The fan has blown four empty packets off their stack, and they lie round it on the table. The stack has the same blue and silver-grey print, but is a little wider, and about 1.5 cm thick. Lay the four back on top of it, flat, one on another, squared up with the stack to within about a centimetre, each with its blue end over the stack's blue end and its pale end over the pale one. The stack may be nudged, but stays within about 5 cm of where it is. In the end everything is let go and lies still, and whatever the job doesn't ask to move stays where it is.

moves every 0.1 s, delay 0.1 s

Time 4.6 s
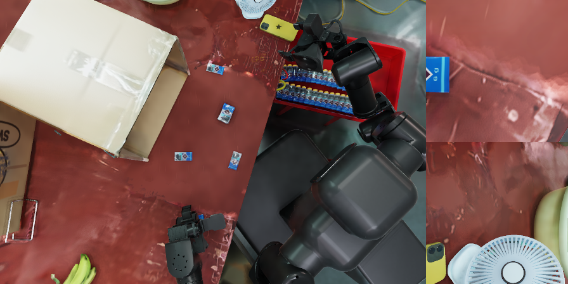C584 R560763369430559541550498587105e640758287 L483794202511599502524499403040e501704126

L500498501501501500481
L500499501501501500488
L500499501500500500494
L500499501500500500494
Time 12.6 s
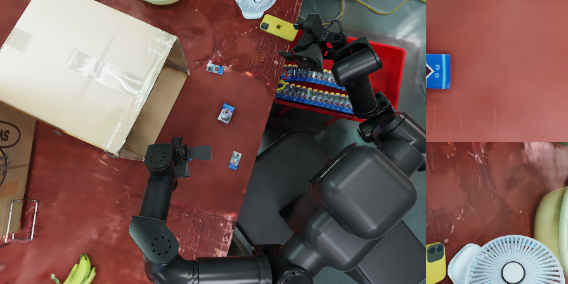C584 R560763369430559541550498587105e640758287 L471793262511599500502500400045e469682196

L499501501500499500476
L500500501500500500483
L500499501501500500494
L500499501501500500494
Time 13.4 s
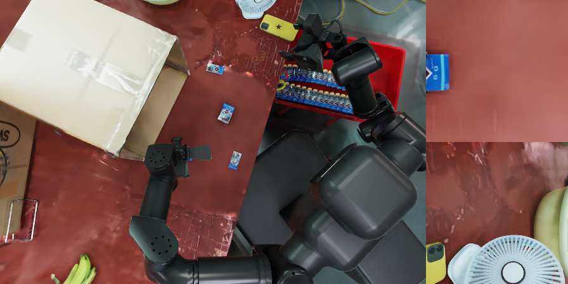C584 R560763369430559541550498587105e640758287 L471793262512599500502500400027e468683196

hold
L500493500
L501486500500499500500
L513469511500491500500
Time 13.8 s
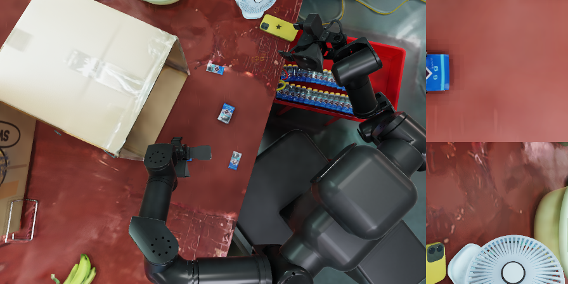C584 R560763369430559541550498587105e640758287 L471791262511599500502500400027e469680196

L524456521500483501500
L534459531501476501500
L539469534500471501500
L543478535500468501500
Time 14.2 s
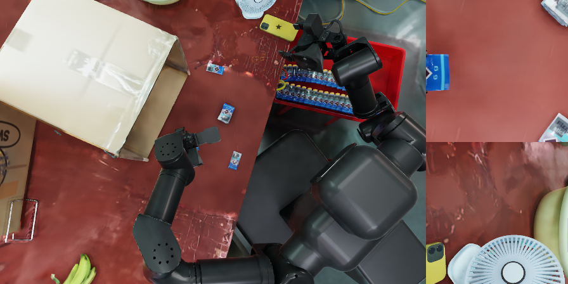C584 R560763369430559541550498587105e640758287 L482776273509600503539499408027e471676201

L544483537501466501500
L543490536501466499500e510530544
L541493537501467499500e513540544
L536499531501472498500
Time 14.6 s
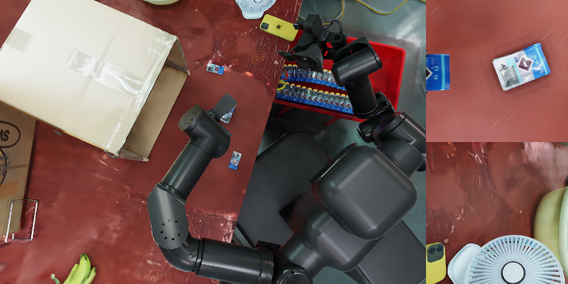C584 R560763369430559541550498587105e640758287 L498771287504600508579502439027e475682217

L530502527502478497500
L520507520501484497500e512510520
L517510516500489497500e510496516
L505508508500494501500
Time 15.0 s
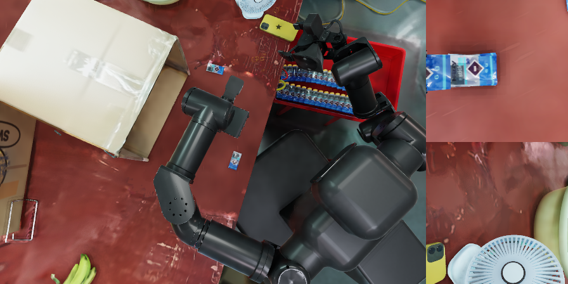C584 R560763369430559541550498587105e640758287 L509773297506599511592499460027e480690228

L501507503
L500504501
L501502500e501495501
Le500494500
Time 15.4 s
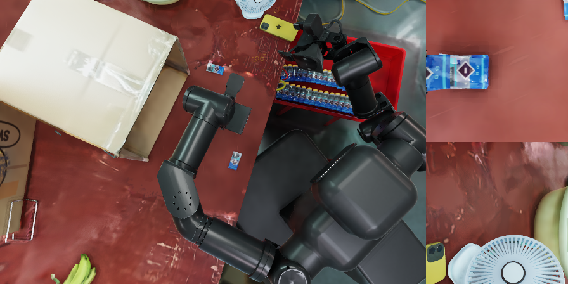C584 R560763369430559541550498587105e640758287 L509774298505599511593500462027e481689230

hold
hold
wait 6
L501504504
L503509509
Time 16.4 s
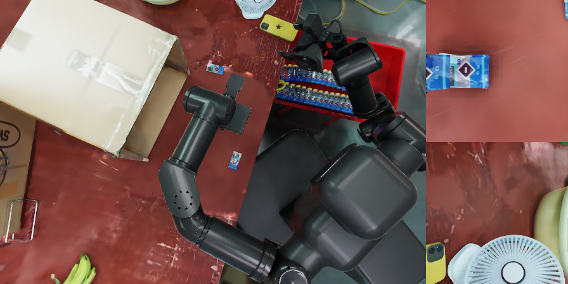C584 R560763369430559541550498587105e640758287 L509775298505599511592500462027e482689231

L505517513
L506522515
L504523512e511506513
L502522508e509505510
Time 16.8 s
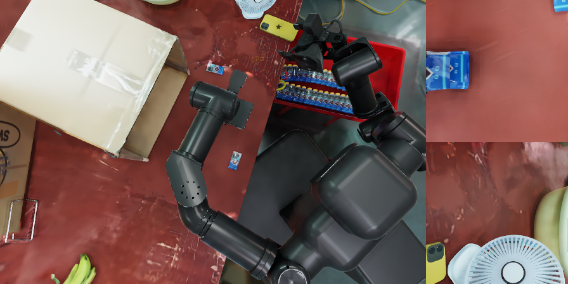C584 R560763369430559541550498587105e640758287 L513783304506599511592499461027e485692235

L497516504
L498511502
L499506501500499500520
L499503500500499500520
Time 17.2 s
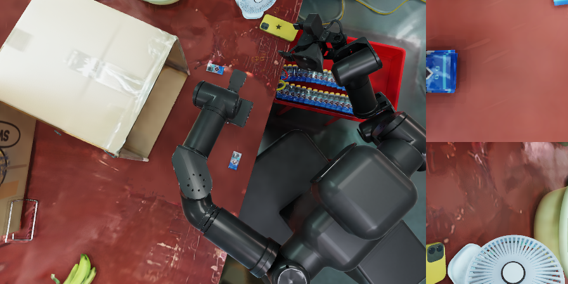C584 R560763369430559541550498587105e640758287 L512787305505599511592500462031e487693238

L499501500500500500514
hold
hold
hold
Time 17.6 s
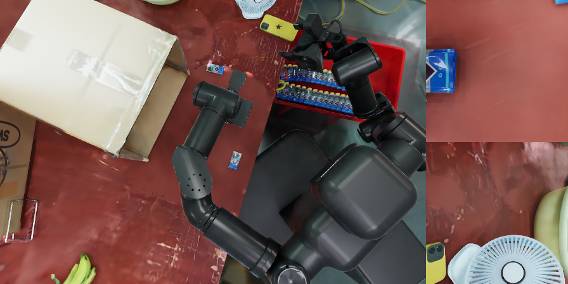C584 R560763369430559541550498587105e640758287 L512788305505599511592499462045e487693237

hold
L500494499
L500488498
L503473485499500500500
L505462471499499501500
L507469455498499501500
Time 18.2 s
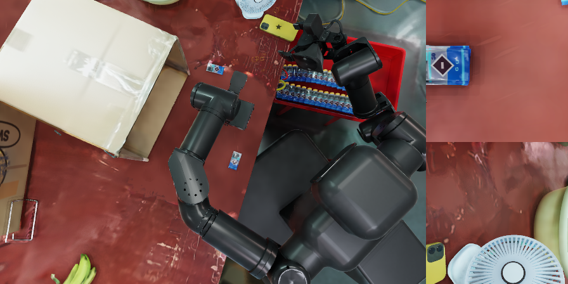C584 R560763369430559541550498587105e640758287 L513778298504599509593500464045e483690232

L510482444496500501500
L511497437495500502500e481486468
L511505437496499502500e483488468
L509512440495499502500
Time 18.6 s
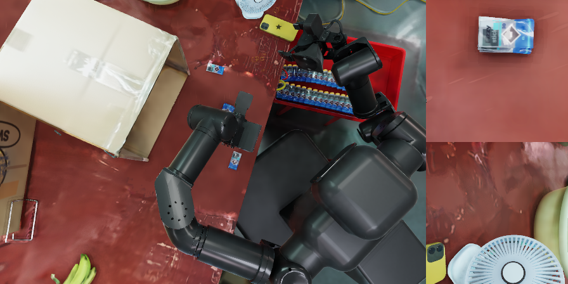C584 R560763369430559541550498587105e640758287 L516775274502600504594500466045e476685220

L508516446496500501500
L507516461497500501500
L506516472
L504511485
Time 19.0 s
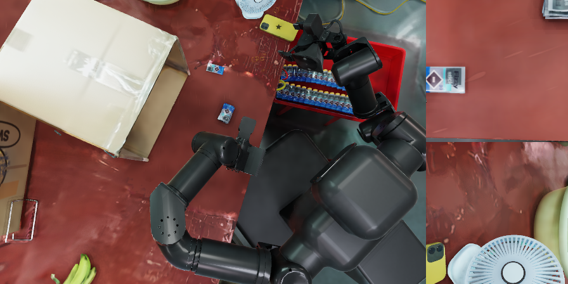C584 R560763369430559541550498587105e640758287 L519781258500600500594500467045e472687212

L502506492
L501502498
hold
hold
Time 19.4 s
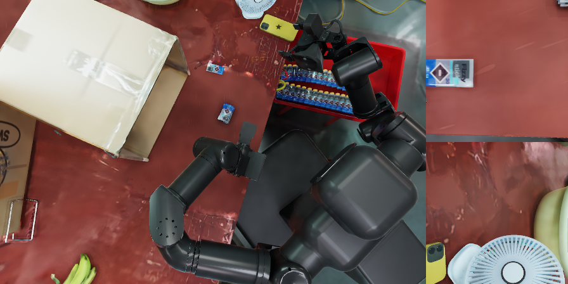C584 R560763369430559541550498587105e640758287 L519783256500600500594500467045e472689211

hold
L501505502
L502509504
L504516505
L504521506499499499500
L503520504
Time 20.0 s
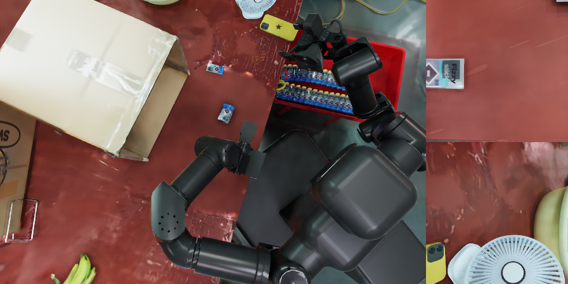C584 R560763369430559541550498587105e640758287 L520789258500600500594500467045e472692213

L502516503
L502510501
L501506500
L500503500500500500476
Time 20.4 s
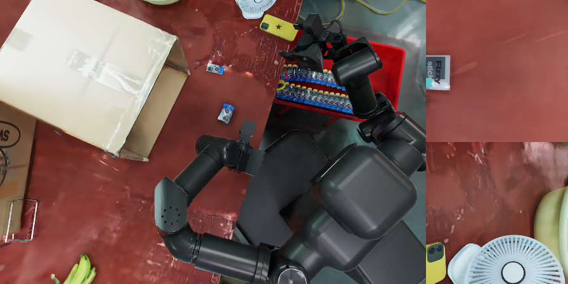C584 R560763369430559541550498587105e640758287 L520794259500600499595500468045e473695215

L501501500500500500476
L501500500500500500483
L501500500500500500494
L501500500500500500494
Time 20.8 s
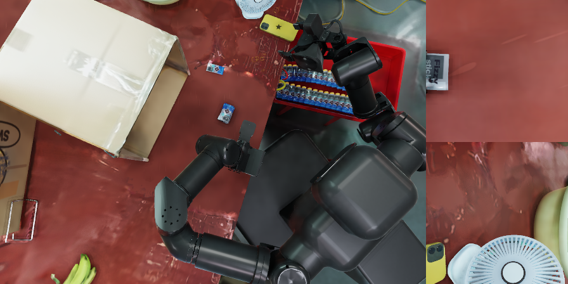C584 R560763369430559541550498587105e640758287 L520794259500600499595500468027e473695215

L501500500500500500494
L500494501500500500504
L500487501
L497473512501514500500
L496462521502527500500
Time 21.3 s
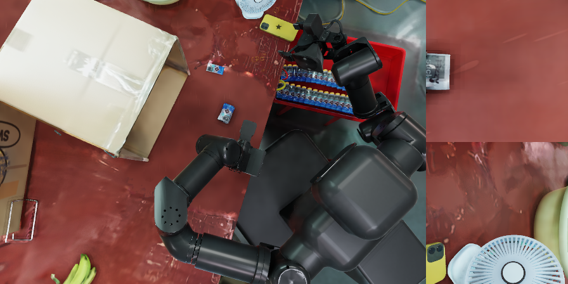C584 R560763369430559541550498587105e640758287 L521789259501600498592498460027e474693216

L495466527503531501500
L496477524503532500500
L499484519503531500500e505479508
L501486517502529500500e505466506
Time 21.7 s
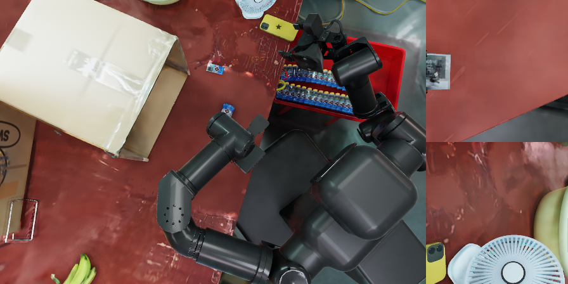C584 R560763369430559541550498587105e640758287 L519779269502600502565500424027e476685221

L497488515502533502500
L496490516502536502500
L495490516502540502500
L493491518502541502500
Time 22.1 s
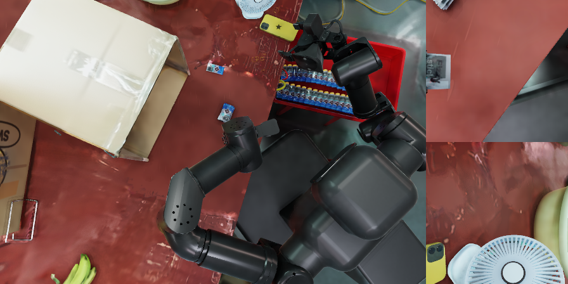C584 R560763369430559541550498587105e640758287 L520774277503600505516505401027e479672222

L492492517502541503500
L491493519502540503500
L491494520502540503500e500499500
L491495521503540503500e500505503
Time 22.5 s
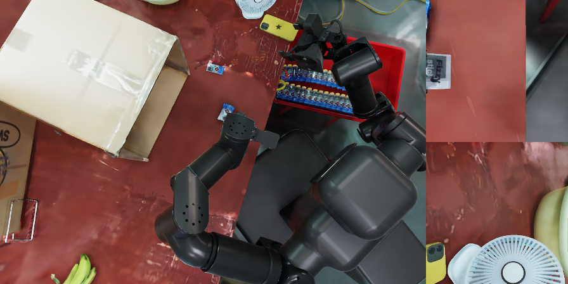C584 R560763369430559541550498587105e640758287 L518771285503600506454507411027e481664222

L493496522503540503500
L493496523503540503500
L493496525504541503500
L493496527504542504500e509515521
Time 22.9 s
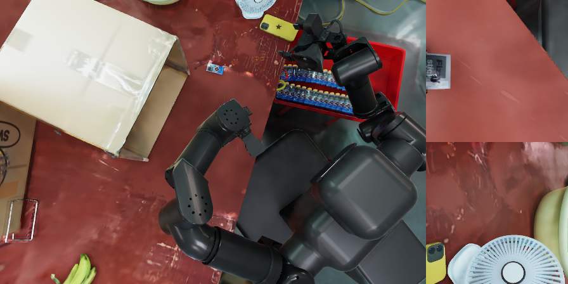C584 R560763369430559541550498587105e640758287 L516770293504600509411508456027e484667228

L495498527504541504500e510519522
L497499528504540503500
L497500524504534503500
L498501522503529503500
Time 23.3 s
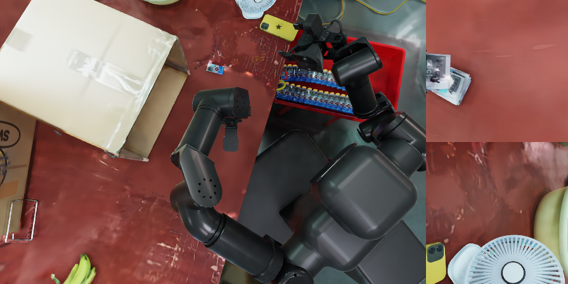C584 R560763369430559541550498587105e640758287 L514770303504599512401503514027e488672236

L499504517502521502500e506515510
L500504514502515501500e502515507
L501504509501507499500
L502503505501502500500
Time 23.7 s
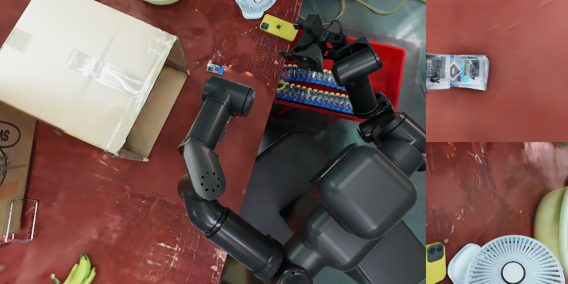C584 R560763369430559541550498587105e640758287 L513772308505599513407500537027e491676240

L501501503
hold
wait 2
L499504498
L498510494
